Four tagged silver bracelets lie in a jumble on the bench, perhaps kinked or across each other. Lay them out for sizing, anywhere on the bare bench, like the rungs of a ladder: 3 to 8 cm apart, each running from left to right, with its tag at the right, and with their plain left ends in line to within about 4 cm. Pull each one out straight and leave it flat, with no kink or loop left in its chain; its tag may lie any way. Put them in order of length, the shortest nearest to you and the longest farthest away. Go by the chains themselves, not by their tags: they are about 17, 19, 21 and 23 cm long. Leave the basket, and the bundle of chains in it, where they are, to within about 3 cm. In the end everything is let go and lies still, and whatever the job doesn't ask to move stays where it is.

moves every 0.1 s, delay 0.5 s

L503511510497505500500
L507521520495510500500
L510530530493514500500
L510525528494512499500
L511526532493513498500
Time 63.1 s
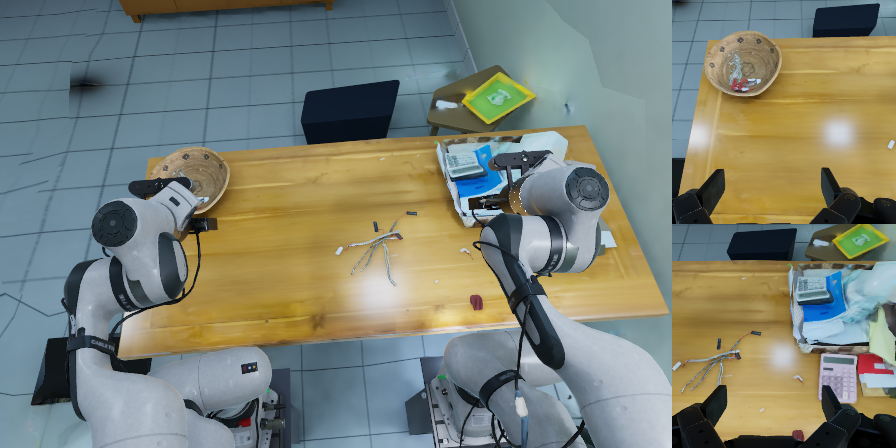C561 R591709377496588548600500507089e590660226 L411709363495588547600501509089e445660216

L511525535493515499500
L512527539493517499500
L509520532494513499500
L510522534494513499500
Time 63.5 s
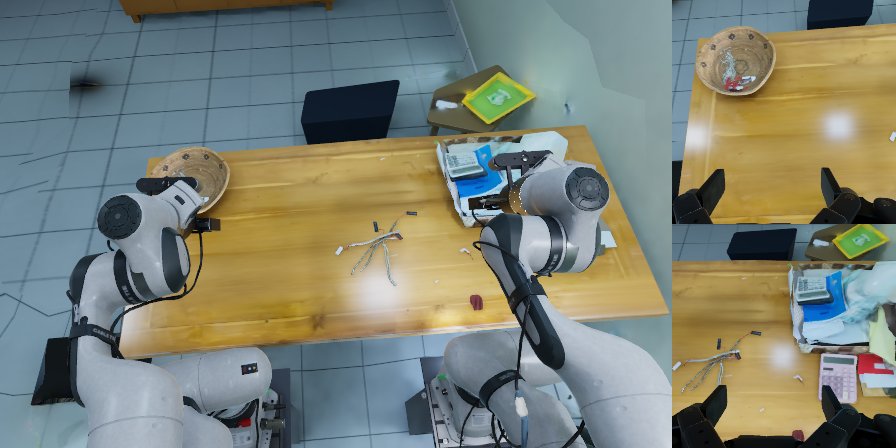C561 R591709377496588548600500507089e590660226 L412713365496590544600503504089e443657219

L510523536493514500500
L512527539493517500500
L510520532495513500500
L510523534494513500460
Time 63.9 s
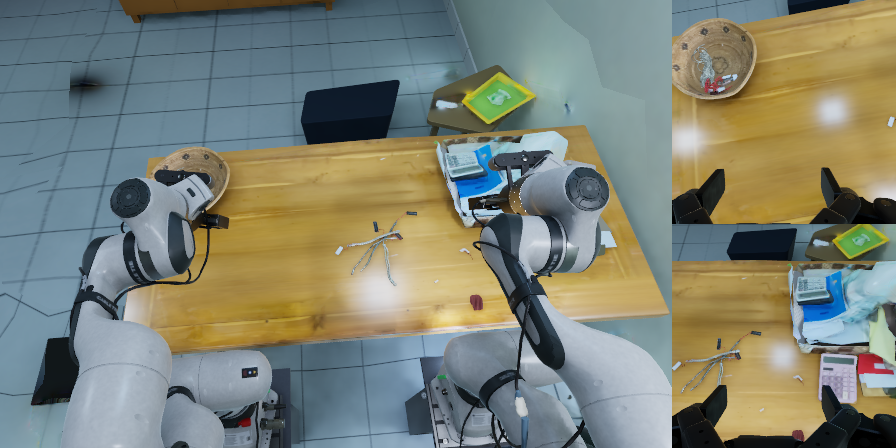C561 R591709377496588548600500507089e590660226 L415723373502593537599502489089e436646232

L511525535494514500460
L513527537494516500460
L518531538493518501460
L521534538493519502460
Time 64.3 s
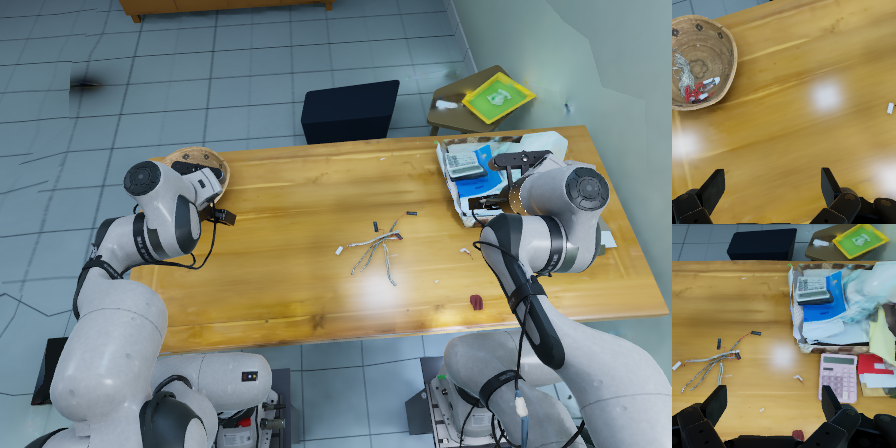C561 R591709377496588548600500507089e590660226 L417729379505595530597502478089e431639244

L521532535494518502469
L525532532494519502478
L528531529495520502488
L528527525496518502500
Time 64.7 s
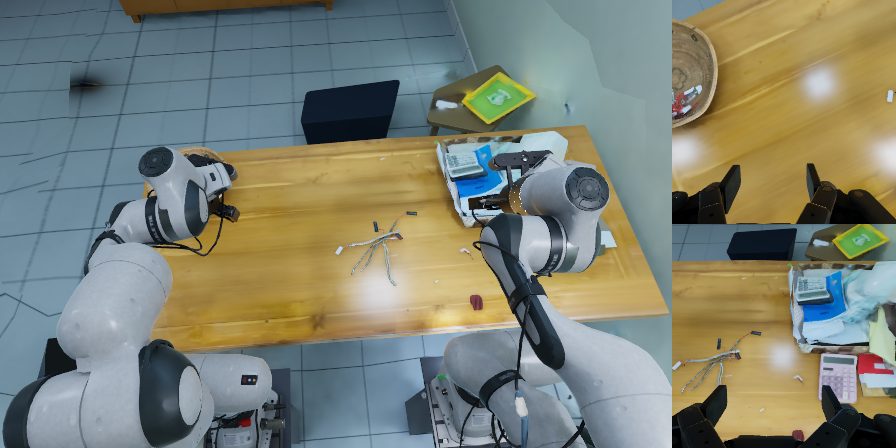C561 R591709377496588548600500507089e590660226 L420738388508597522593501463060e428633262

L532526521497518502500
L536526517497519502500
L537524514498519502500
L541523510498519501500
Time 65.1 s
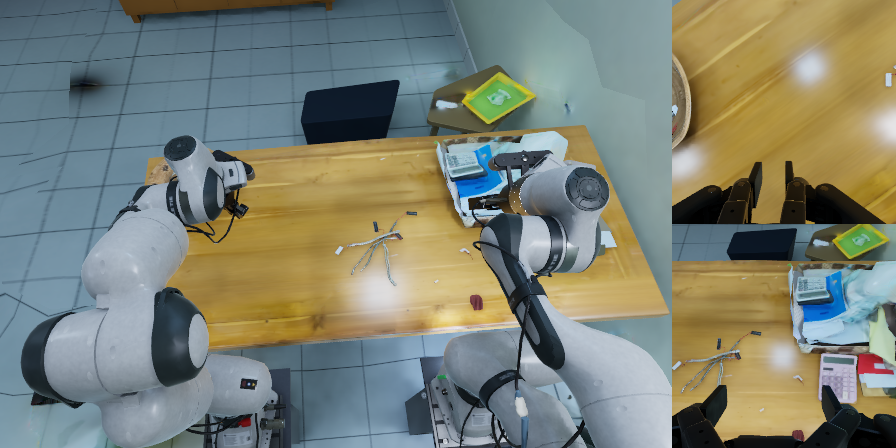C561 R591709377496588548600500507089e590660226 L426749395508599513585501447024e429632278

L543522507499519501500
L545522505499519501500
L534515505500514500500
L534515503500514500500
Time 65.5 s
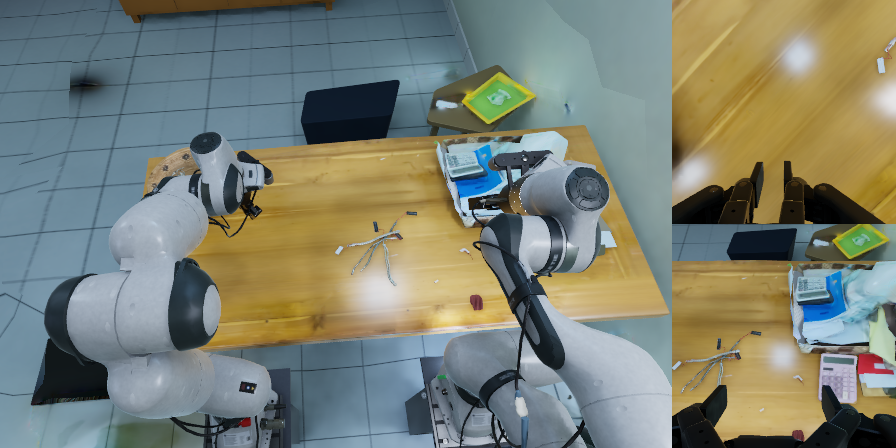C561 R591709377496588548600500507089e590660226 L435757399506600507574500433023e431633290

L535515502500515501500
L541518500500517501500
L535514501500513501500
L536516501500514501500
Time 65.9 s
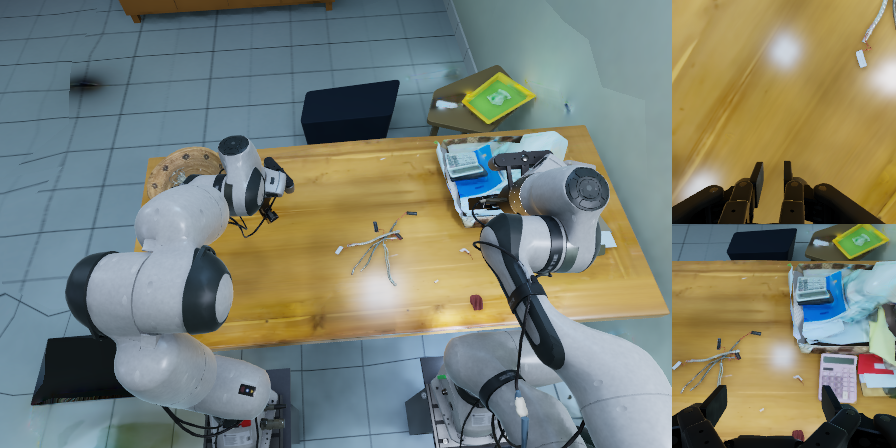C561 R591709377496588548600500507089e590660226 L445764400505600504562500422023e434634297

L536517502500515502500
L540519501500517502500
L533515502500514502500
L534517502500513502500
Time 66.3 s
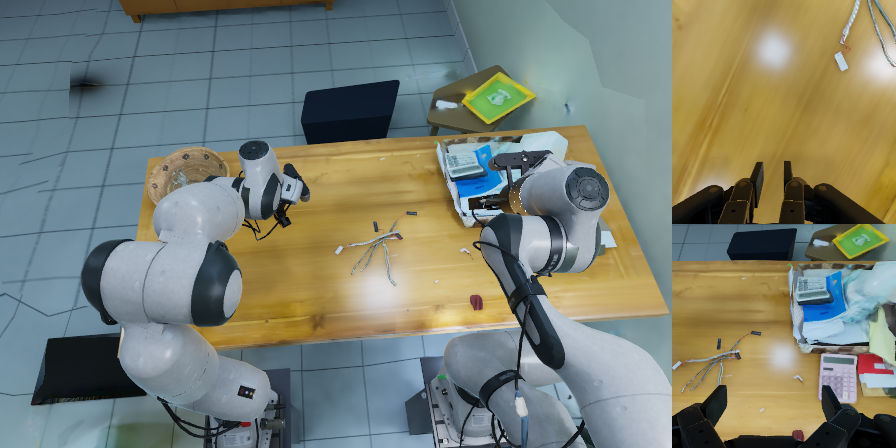C561 R591709377496588548600500507089e590660226 L456770399505600502549499413023e437636301

L535518503501513502500
L540520503501514502500
L533516503501512502500
L535517503501512502500
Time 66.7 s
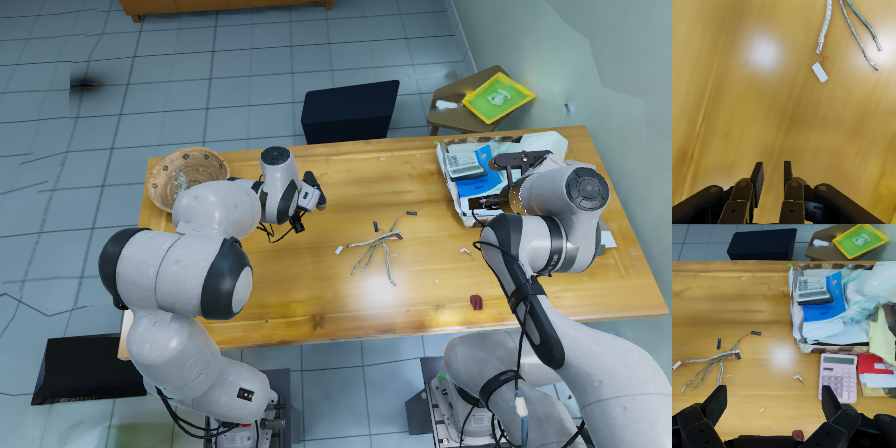C561 R591709377496588548600500507089e590660226 L467775397504600500538499407023e440637306

L536518504501513502500
L538519503501513502500
L533516503501511501500
L530515504501508501500
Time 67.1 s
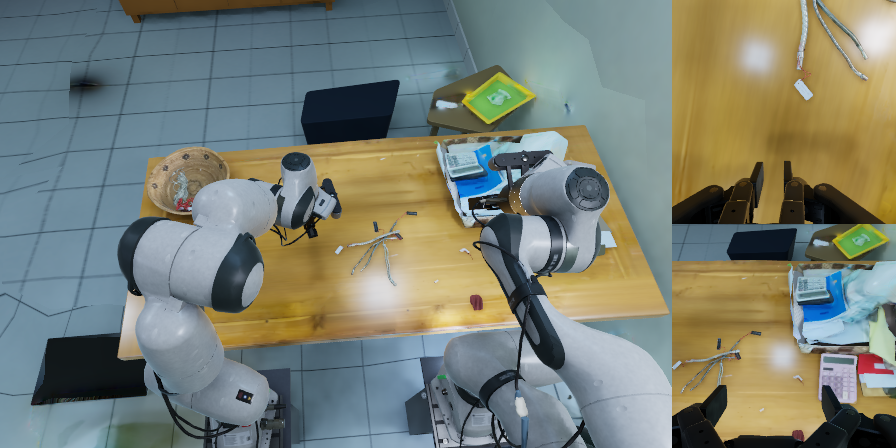C561 R591709377496588548600500507089e590660226 L477781396503600499527499404023e444640310

L526513506501505501500
L523511507501503501500
L521509506
L519507506
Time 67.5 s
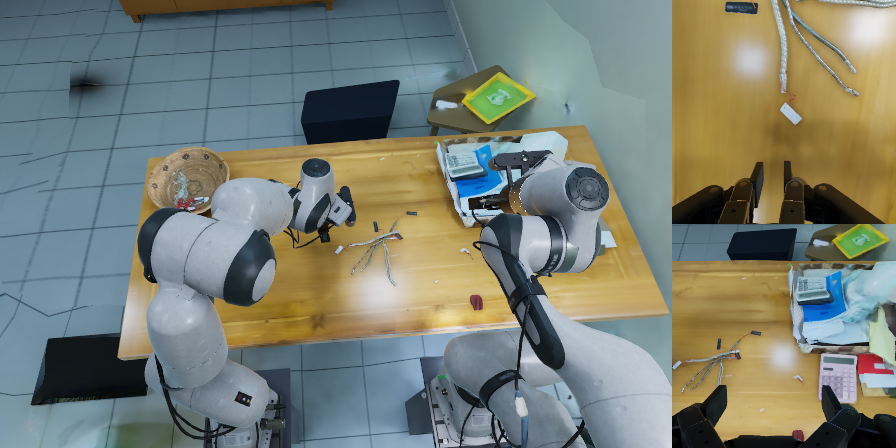C561 R591709377496588548600500507089e590660226 L487786395501600499516499401023e448643315

L516506505
L515505505
L513504504502501501500
L513503504
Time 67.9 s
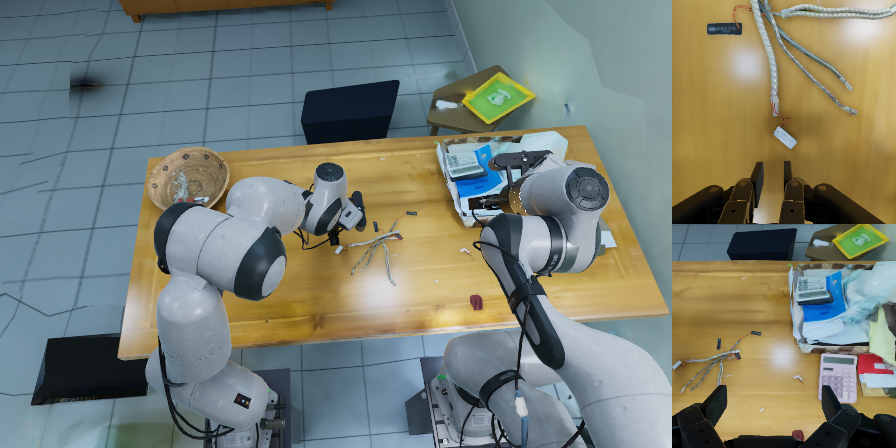C561 R591709377496588548600500507089e590660226 L493790395501600498511498401023e451646318

L513503504
L511502504
L508501504
L506500504
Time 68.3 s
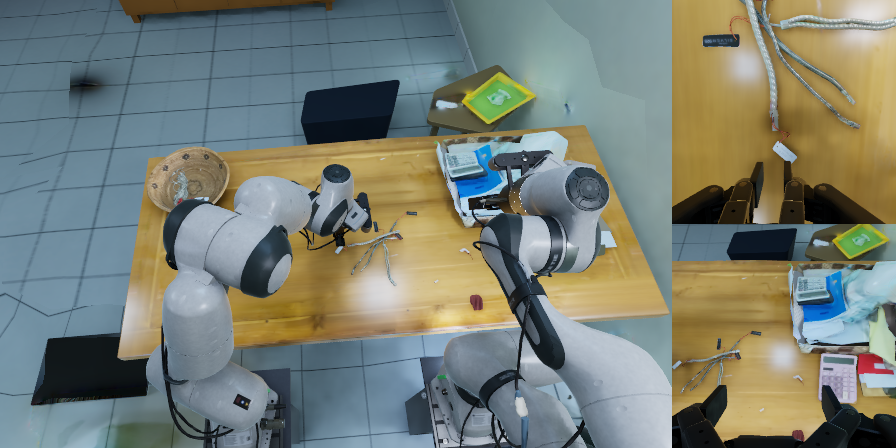C561 R591709377496588548600500507089e590660226 L498793395500600498510498401023e454648321

L504499504
L504498503
L504498502
L503499501
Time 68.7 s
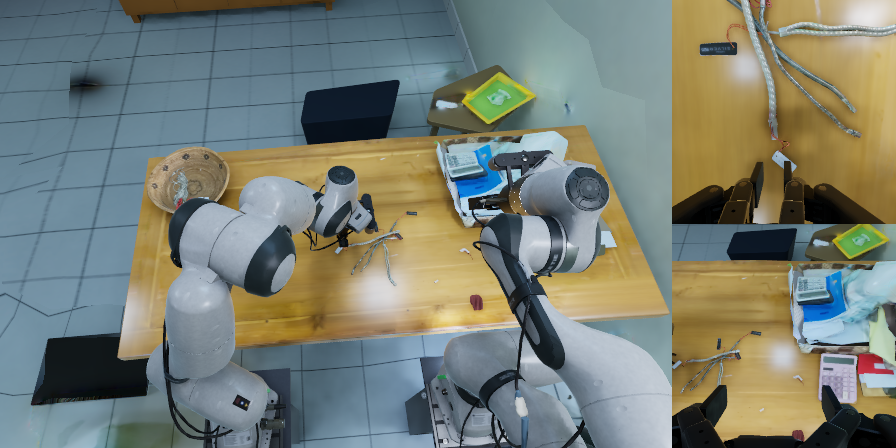C561 R591709377496588548600500507089e590660226 L500794395500600499510499400023e455649321

hold
hold
hold
hold
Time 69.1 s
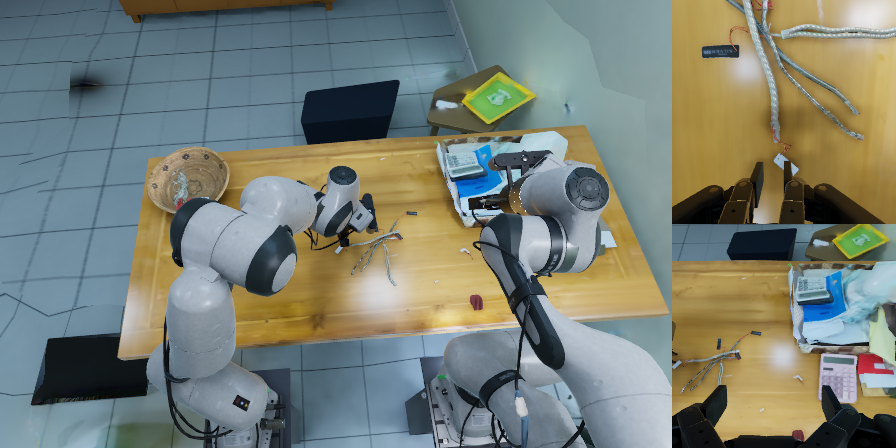C561 R591709377496588548600500507089e590660226 L501794396500600499510499400023e455649322

L507507501500498500500
L514512501500496500500
L519516501500496500500
L519516501500496500500
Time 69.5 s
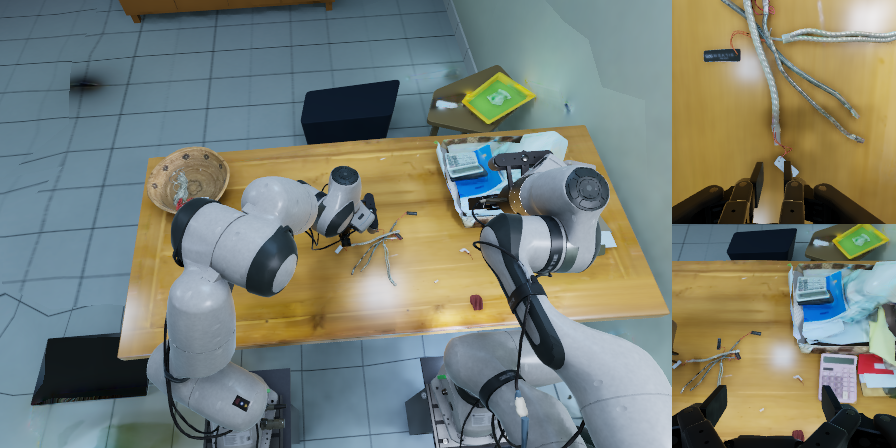C561 R591709377496588548600500507089e590660226 L502794396500600500510500400023e456649322

L513517502
L506515503
L501513503
L499511503
L498509503
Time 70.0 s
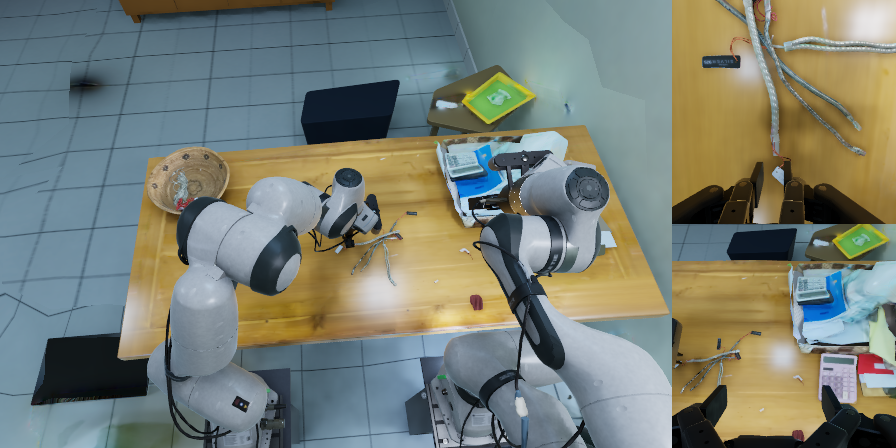C561 R591709377496588548600500507089e590660226 L504796396500600500512500401023e457651323

L498507503
L498506502
L498504502
L498503502
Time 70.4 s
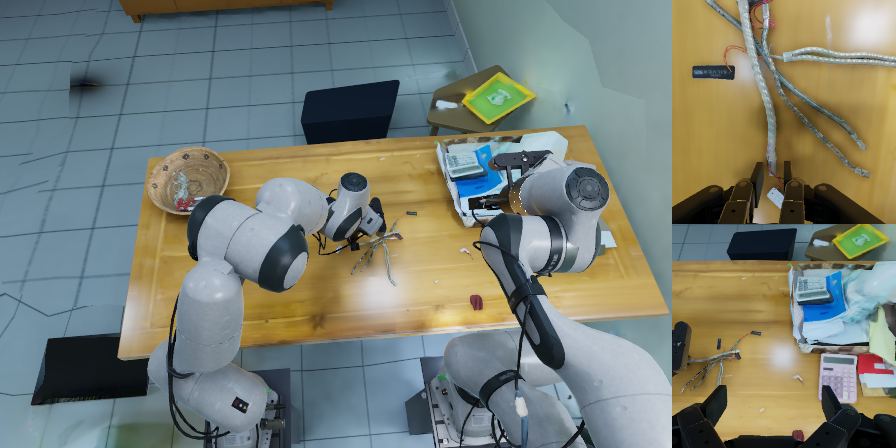C561 R591709377496588548600500507089e590660226 L508801396500600500515500401023e460654326

L498502502
L498502502
L498502502
L498502502
